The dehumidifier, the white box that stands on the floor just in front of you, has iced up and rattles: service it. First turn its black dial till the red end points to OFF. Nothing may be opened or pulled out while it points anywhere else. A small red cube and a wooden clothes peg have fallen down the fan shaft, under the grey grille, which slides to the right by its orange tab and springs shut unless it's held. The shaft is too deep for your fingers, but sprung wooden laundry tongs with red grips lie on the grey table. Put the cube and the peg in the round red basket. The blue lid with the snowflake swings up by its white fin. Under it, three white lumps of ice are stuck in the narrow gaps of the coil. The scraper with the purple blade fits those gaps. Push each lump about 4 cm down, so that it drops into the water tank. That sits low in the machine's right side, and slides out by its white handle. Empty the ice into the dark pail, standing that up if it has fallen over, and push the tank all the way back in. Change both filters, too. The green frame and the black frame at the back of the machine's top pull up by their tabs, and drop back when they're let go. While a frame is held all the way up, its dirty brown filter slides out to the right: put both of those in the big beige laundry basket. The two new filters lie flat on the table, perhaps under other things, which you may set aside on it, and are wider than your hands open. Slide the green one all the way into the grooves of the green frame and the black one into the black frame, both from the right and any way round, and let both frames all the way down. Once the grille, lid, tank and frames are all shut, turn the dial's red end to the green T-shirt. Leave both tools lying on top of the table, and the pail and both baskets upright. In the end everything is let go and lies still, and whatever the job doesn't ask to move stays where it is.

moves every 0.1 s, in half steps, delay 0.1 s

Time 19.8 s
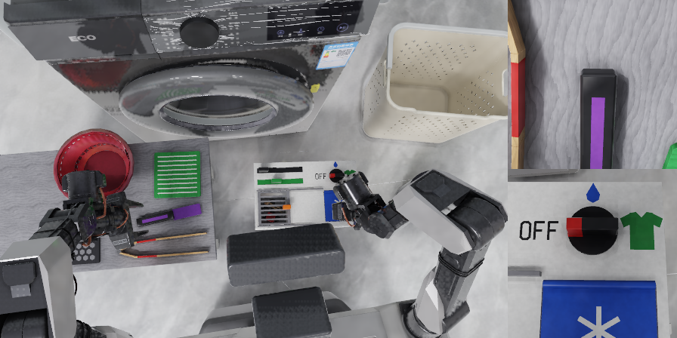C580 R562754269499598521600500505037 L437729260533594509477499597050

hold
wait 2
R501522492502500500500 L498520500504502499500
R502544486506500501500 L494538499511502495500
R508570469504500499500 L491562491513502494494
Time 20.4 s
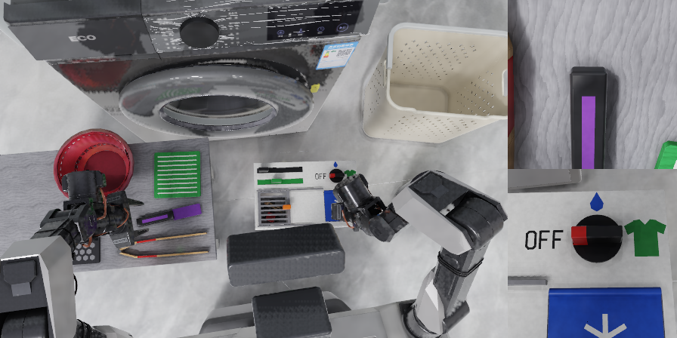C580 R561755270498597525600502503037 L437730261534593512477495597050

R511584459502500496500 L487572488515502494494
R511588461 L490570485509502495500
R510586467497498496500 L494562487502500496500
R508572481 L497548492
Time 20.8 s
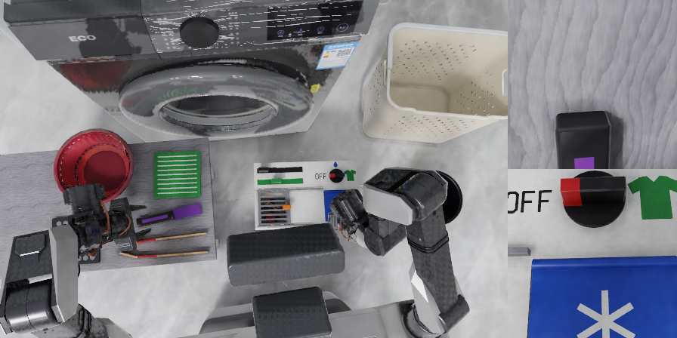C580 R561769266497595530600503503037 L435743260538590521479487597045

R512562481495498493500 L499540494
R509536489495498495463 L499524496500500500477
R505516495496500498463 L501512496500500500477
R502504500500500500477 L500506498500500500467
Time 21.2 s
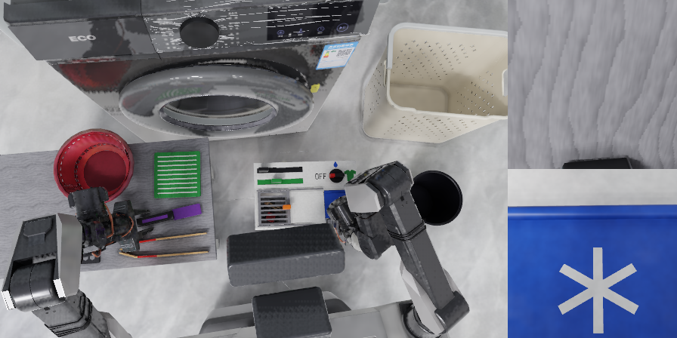C580 R562778263499596528600500504016 L435748259539590521478487597029

R500502502500500500491 L498504500500500502477
R502502502500500500491 L498504500500500502481
R500502502500500500491 L498504500500500502481
L498504500500500502481
L498504500
L498504500
R501486506496500499491 L498504500
R501472510492500499491 L498504500
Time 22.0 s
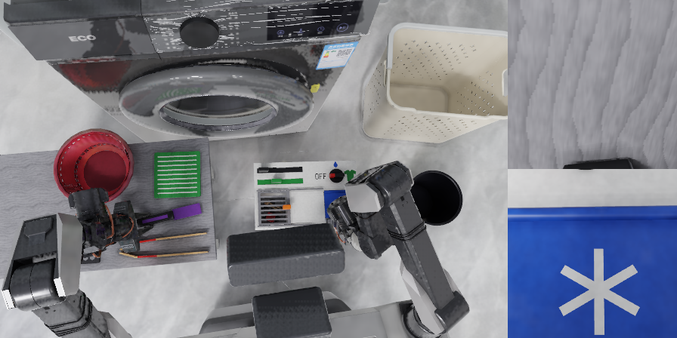C580 R562778263498596528600501504009 L435749259539589521478487597020

R502456518490500501491 L498504500
R498442528492500501491 L498504500
R499440538492502499491 L498504500
R498444546492502499491 L498504500
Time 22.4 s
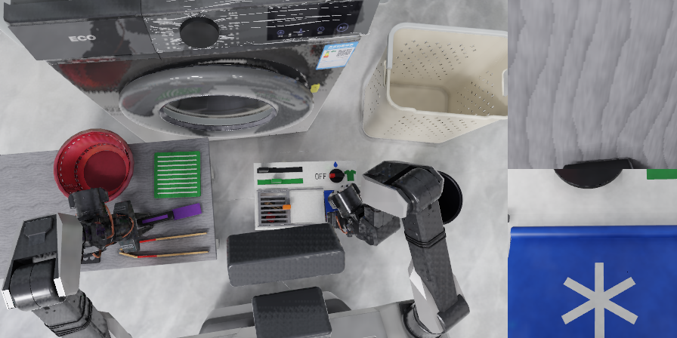C580 R562772265499599517600500504009 L435749259539589521478487597020

R497450554494500501491 L498504500
R499456558494500501491 L498504500
R498464562494502499491 L498504500
R499472568494502499491 L498504500
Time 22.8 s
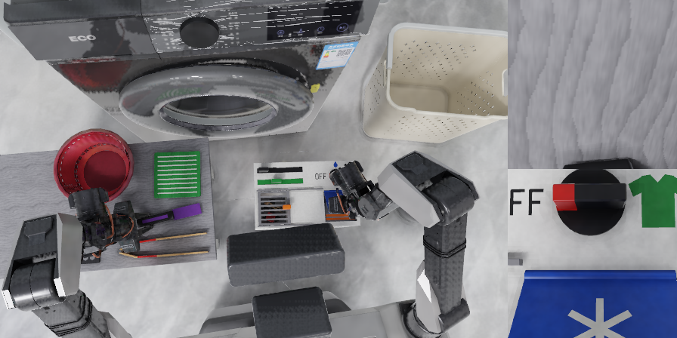C580 R562764272499600505600501505009 L435749259539589521478487597020

R499482574494502499491 L498504500
R498488580496502499491 L498504500
R498502576496502499491 L498504500
R499510574494502499491 L498504500
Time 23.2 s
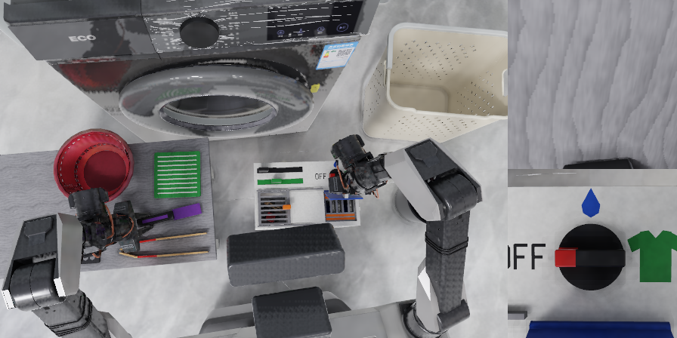C580 R562761282500600496600501505009 L435749259539589521478487597020

R498516562494502499491 L498504500
R499520556498502500491 L498504500
R500514534 L498504500
R500508518 L498504500
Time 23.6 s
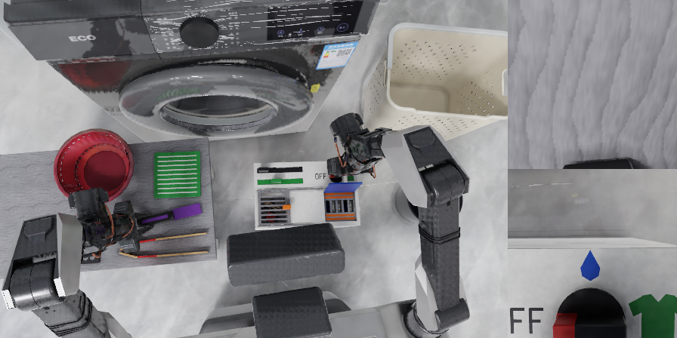C580 R561763292499600491600501504009 L435749259539589521478487597020

R499502506502500498527 L498504500
R499502504502500498527 L498504500
R500500500500500500520 L498504500
L498504500
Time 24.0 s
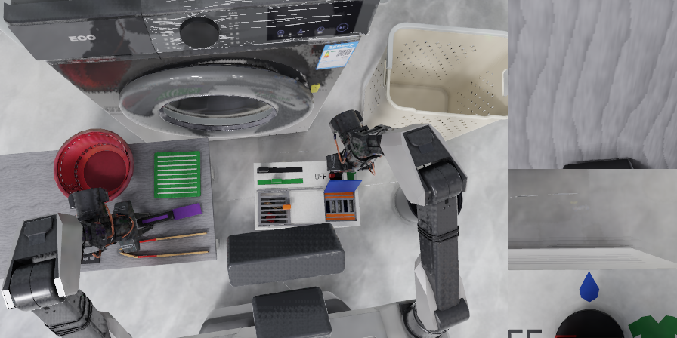C580 R561764294500600493600500504033 L435749259539589521478487597020

L498504500
L498504500
L498504500
L498504500
L498504500
R498474500 L498504500
R498448500 L498504500
R514432482500488512500 L498504500
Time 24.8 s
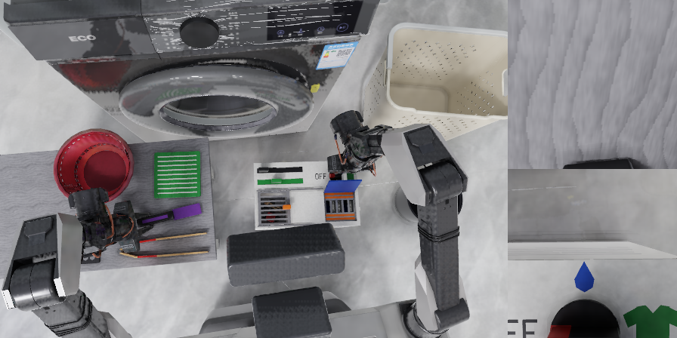C580 R562763293501600491600500504034 L435749259539589521478487597020

R531430464501476526500 L498504500
R564458427504464535500 L498504500
R580484411509456543500 L498504500
R588496396519460543500 L498504500
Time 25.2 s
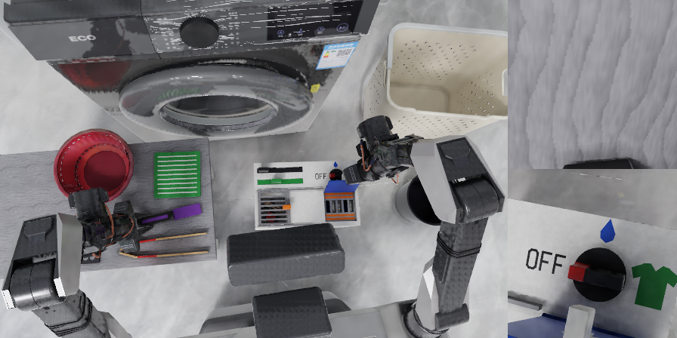C580 R568753284481598490593521530034 L435749259539589521478487597020

R587498400531466540500 L498504500
R578498409536472533500 L498504500
R568500422539480525500 L498504500
R550502442530488516500 L498504500
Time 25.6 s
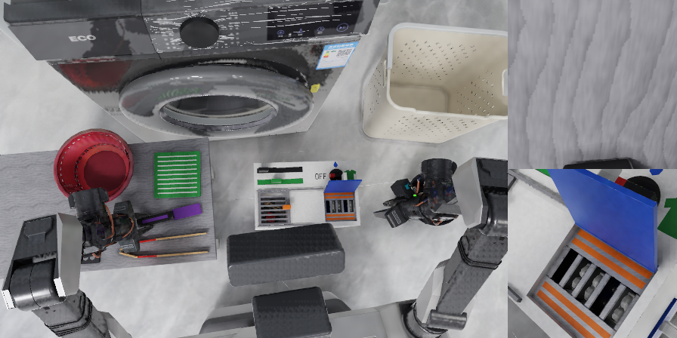C580 R583752266455589503570533563034 L435749259539589521478487597020

R536504452517494510500 L498504500
R519502476507498507500 L498504500
R509502491 L498504500
L498504500
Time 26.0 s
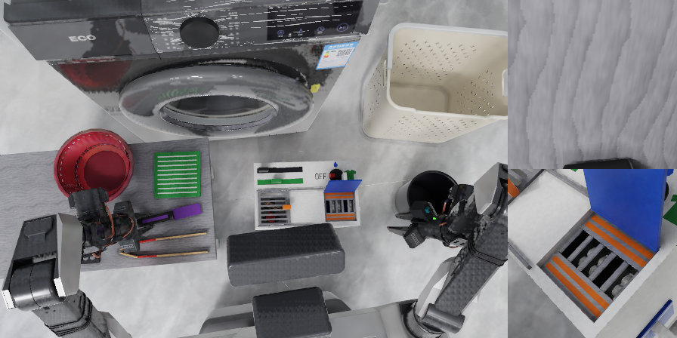C580 R590753259449585512565529571034 L435749259539589521478487597020

L498504500
L498504500
L498504500
L498504500
L498504500
L498504500
L498504500
L498504500
L498504500
L498504500
L498478500
L498450500
L535436507514526502490
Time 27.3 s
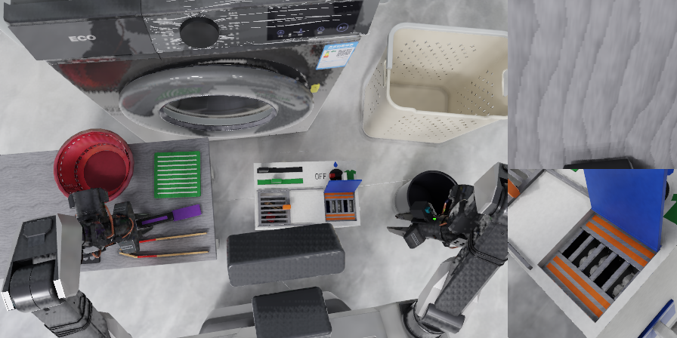C580 R589753259448585512565530570034 L435747258539590519478489597020

L570436517532552502490
L613458514540574499490
L633476513546588500490
L646486509551592498490
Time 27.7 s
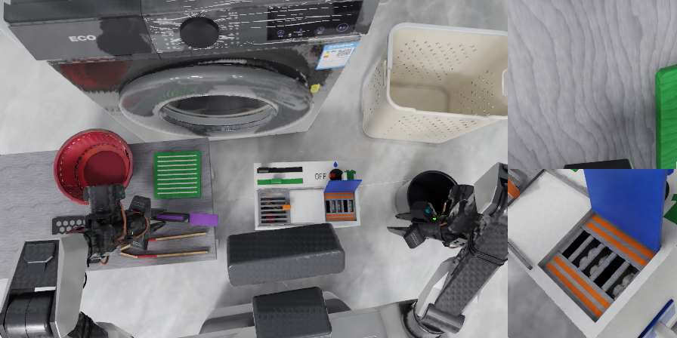C580 R589753259448585512565530570034 L450738262545586523517466593020

L647490505551592498490
L645492502553590499490
L646490509553586497490
L646488511557584493490
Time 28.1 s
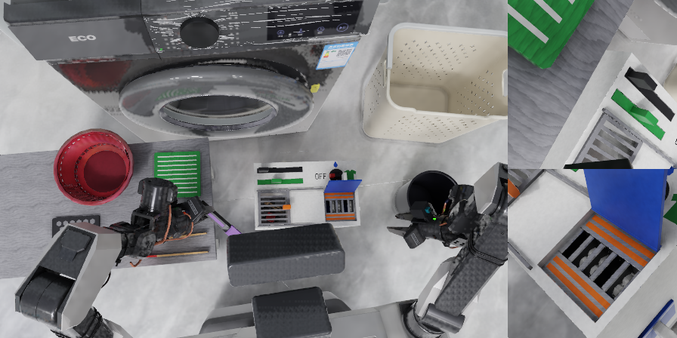C580 R589753259448585512565530570034 L478736263558579520566439545020

L646490511560582491490
L644492508560578491490
L646490509562576490490
L644490508564574486490
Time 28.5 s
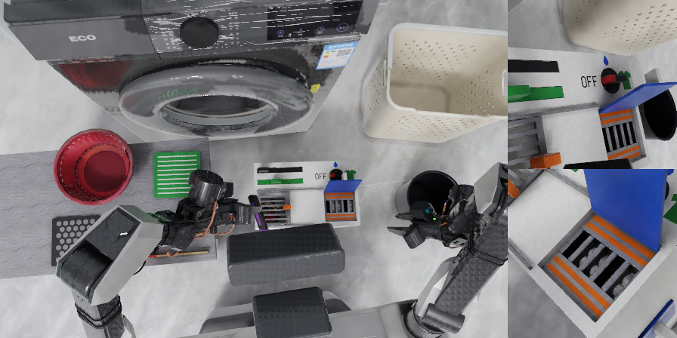C580 R589753259448585512565530570034 L502735266570569516571432481020

L644490508565572484490
L644490510567568482490
L646490511569566481490
L640490508567562478490
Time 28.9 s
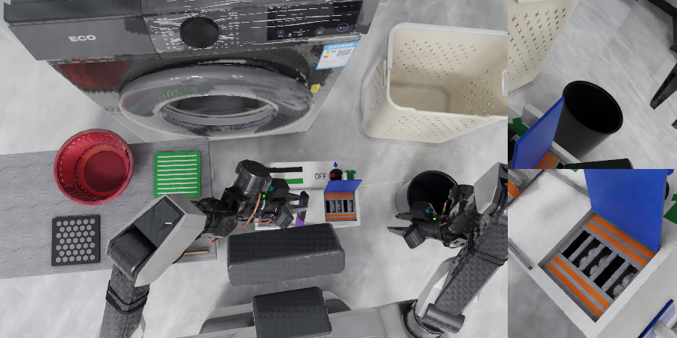C580 R589753259448585512565530570034 L534732269583555506533459415020

L636490507565560478490
L604510505549544482490
L576526504532528486490
L536542499515514494490
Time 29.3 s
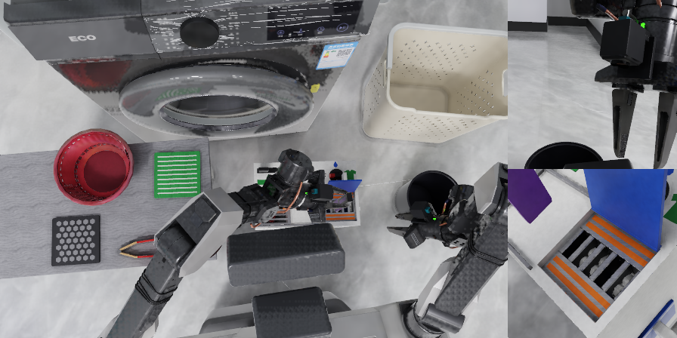C580 R589753259448585512565530570034 L556731271590544496498495400020

L512546500
L500522500
L498502504
L499490506
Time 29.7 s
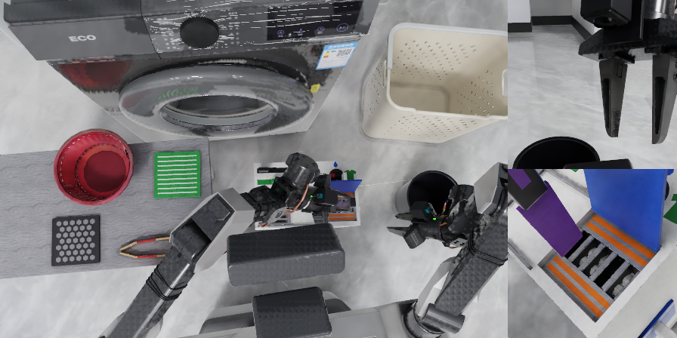C580 R589753259448585512565530570034 L560741270590543492491500400020

L499488504
L499490504
L499490504
L500492502
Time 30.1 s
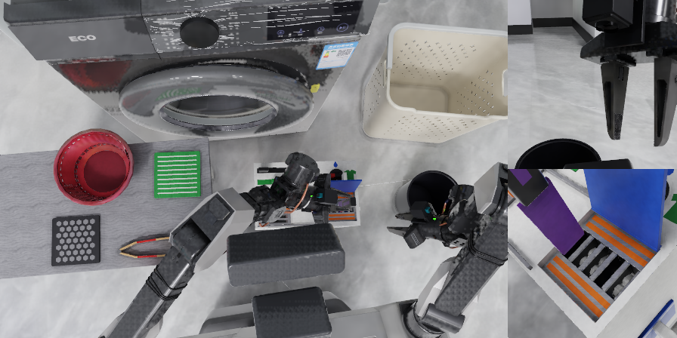C580 R589753259448585512565530570034 L560740270590543492491500400020

L500496502
hold
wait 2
L498518500501502504490
L494536499503502508490
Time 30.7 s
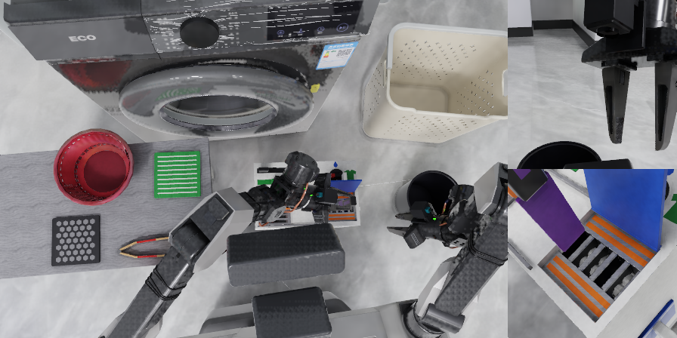C580 R589753259448585512565530570034 L560739271590542492491501400020

L496544499501500506490
L497546496
L498530498
L500512500
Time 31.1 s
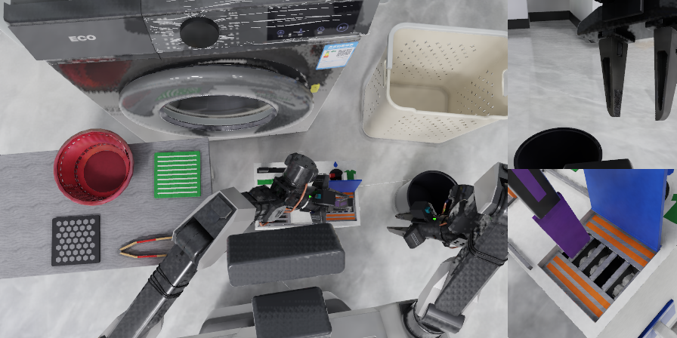C580 R589753259448585512565530570034 L559746270589545492490502401020

hold
hold
hold
L502506502
L502512500
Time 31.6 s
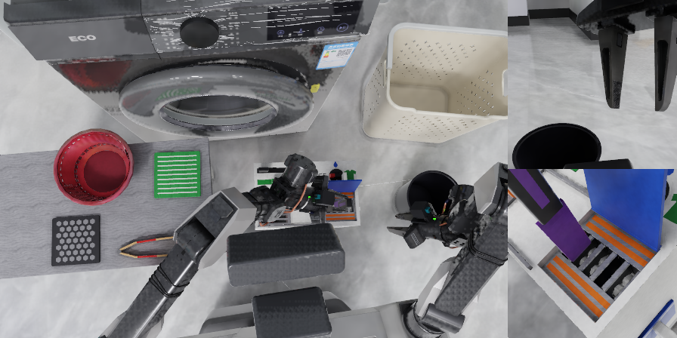C580 R589753259448585512565530570034 L559747270589545492490502401020

L502522500
L500532498
L498542500
L498548500
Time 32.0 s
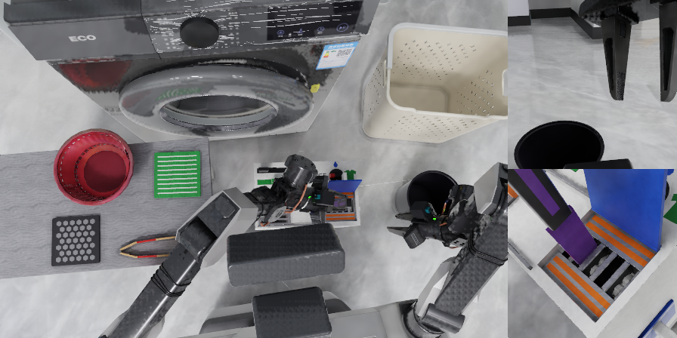C580 R589753259448585512565530570034 L560750271589545492490502400020

L498548500
L497550496
L497534494
L498516498
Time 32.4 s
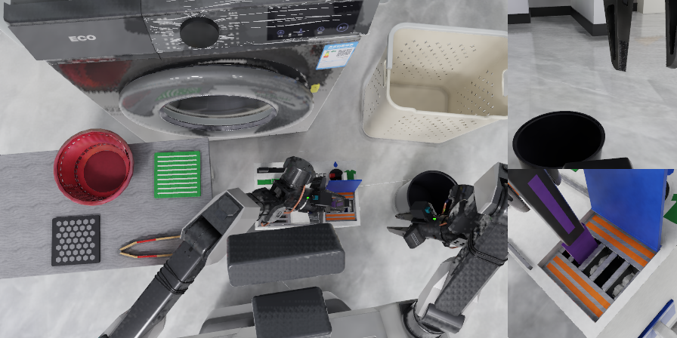C580 R589753259448585512565530570034 L560758271589545492490502401020

L500480500
L500456502
L500428502
L502416500
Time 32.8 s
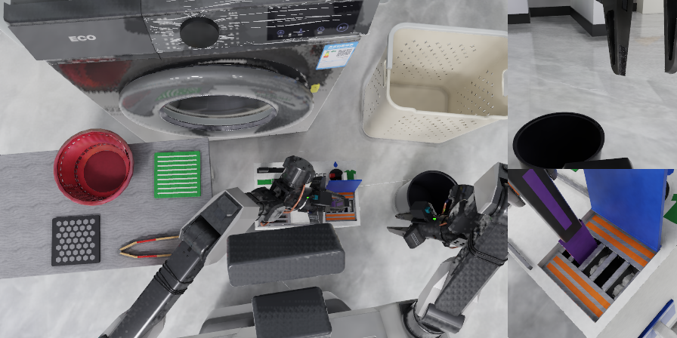C580 R589753259448585512565530570034 L559754271589545492490502400020

L502428496
L502442496
L515472496
L531494496
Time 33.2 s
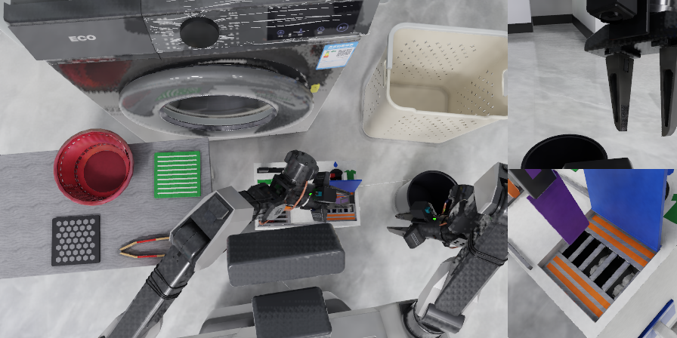C580 R589753259448585512565530570034 L560741272589544493491503400020

L527520495
L515538492
L505540493
L502534496
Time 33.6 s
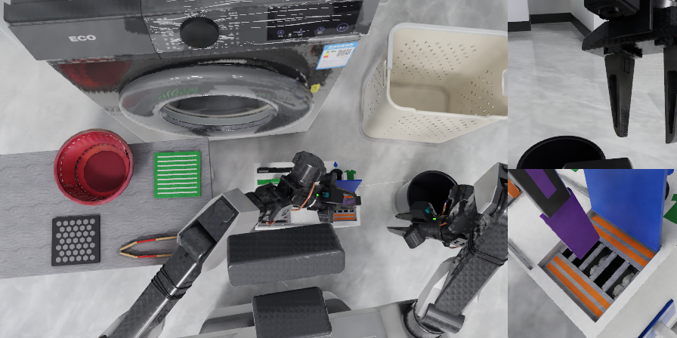C580 R589753259448585512565530570034 L564744271589545492490502401020

L500518500
L499506504
hold
hold
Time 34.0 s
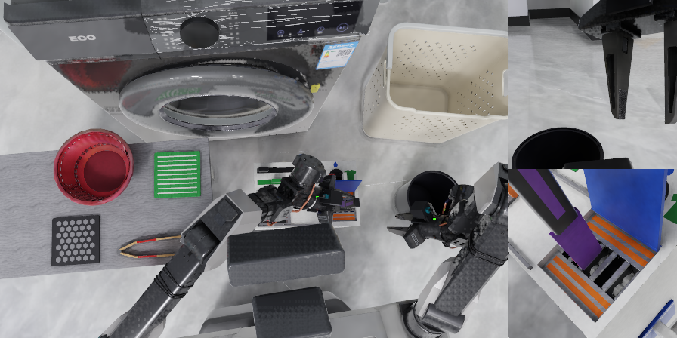C580 R589753259448585512565530570034 L564747270589545492490502400020

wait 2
L500508500
L502514500
L502522500
L500528498
L500538498
L500544500
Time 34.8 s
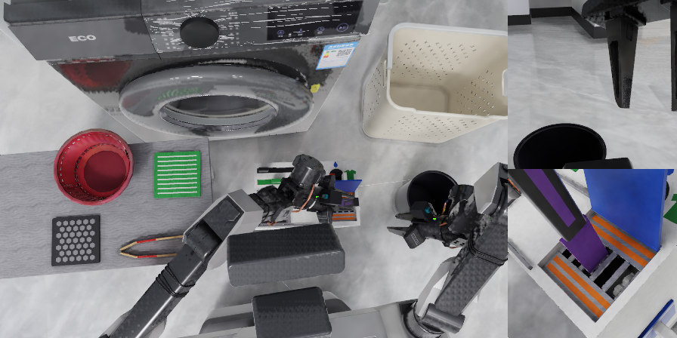C580 R589753259448585512565530570034 L564751271589545493491502400020

L498550498
L497550496
L499530496
L500510498
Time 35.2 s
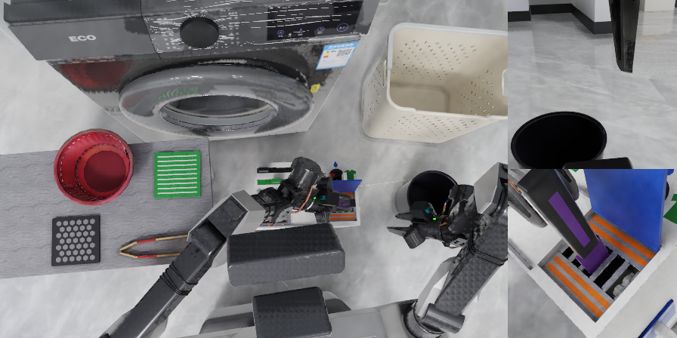C580 R589753259448585512565530570034 L564759271589546492490502400020

L500476500
L500454502
L502426502
L502412498
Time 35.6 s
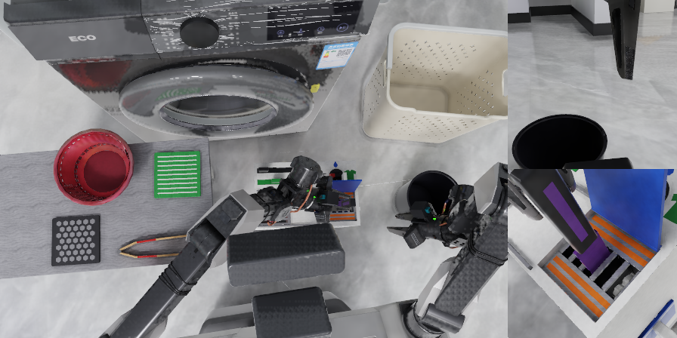C580 R589753259448585512565530570034 L564755271589545493491502400020

L504424497
L504438497
L517470496
L531490494
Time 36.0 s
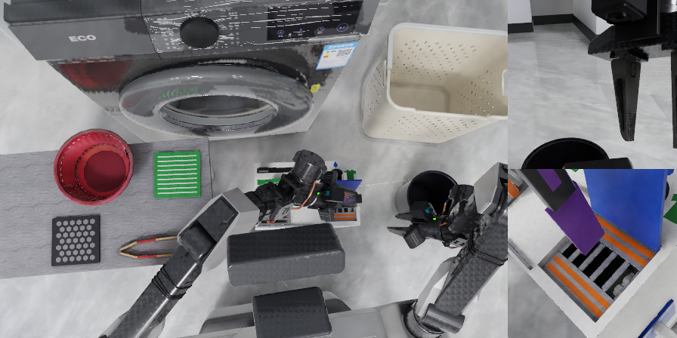C580 R589753259448585512565530570034 L564741272589544493491503400020

L543500491
L546502490
L533516492
L519530492
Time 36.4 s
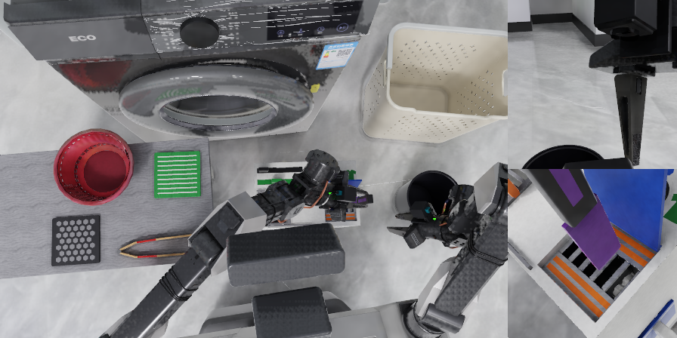C580 R589753259448585512565530570034 L571741272589545493491503400020

L507538493
L503534494
L500520498
L500506500
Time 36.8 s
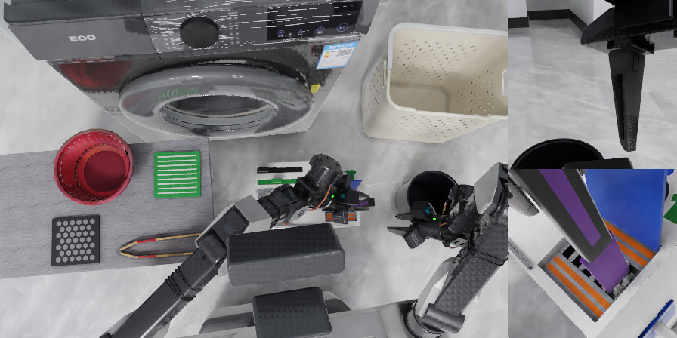C580 R589753259448585512565530570034 L573747270589545492490502401020

hold
hold
hold
L500504500
L498510500
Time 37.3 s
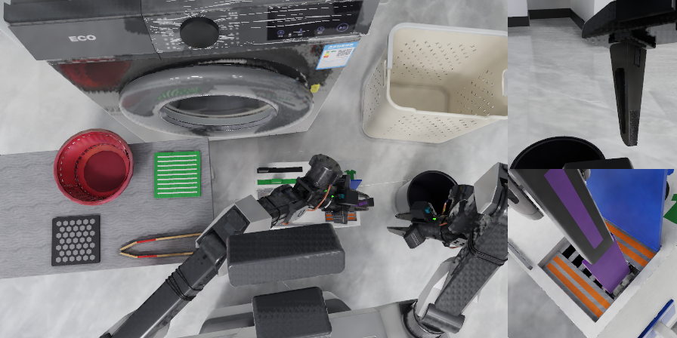C580 R589753259448585512565530570034 L573748271589545492490502400020

L498520500
L498528500
L499544496
L498550498
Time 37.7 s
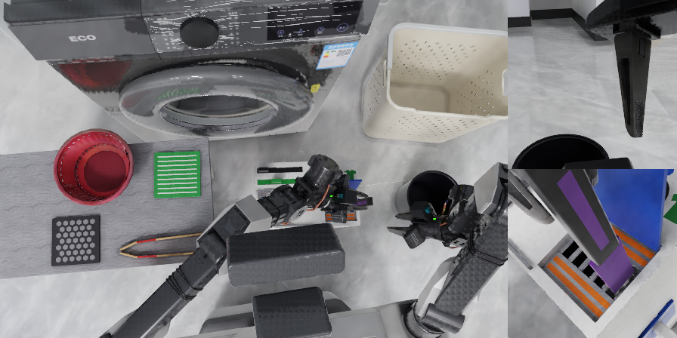C580 R589753259448585512565530570034 L573750271589545493491502400020

L498552498
L497554496
L497536494
L499516496
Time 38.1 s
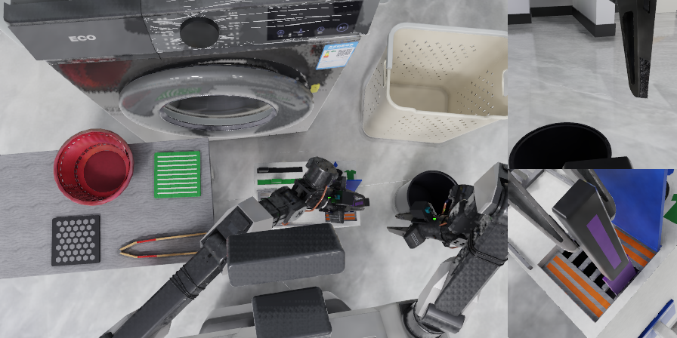C580 R589753259448585512565530570034 L573759271589545493491502400020

L498478500
L498454500
L500426502
L504410501
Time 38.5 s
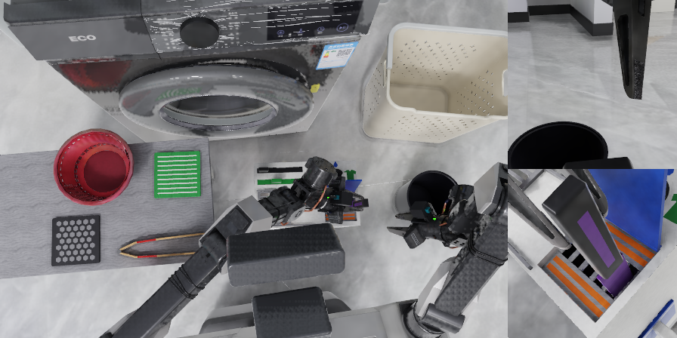C580 R589753259448585512565530570034 L572755271589545492490502400020

L504408499
L504410497
L472428494
L442444495498502498490
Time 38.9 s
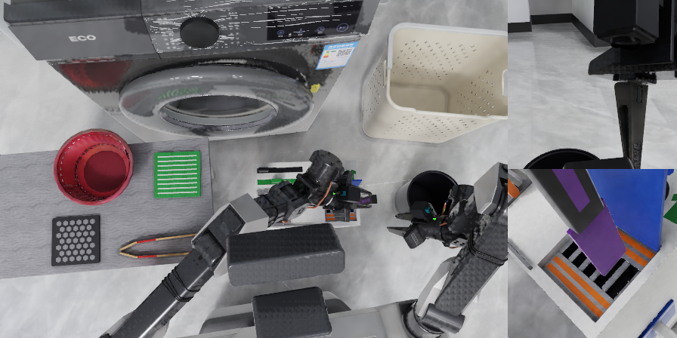C580 R589753259448585512565530570034 L572740272589545493491502400020

L408456496498500498490
L385458503
L383462503500498498490
L393460502
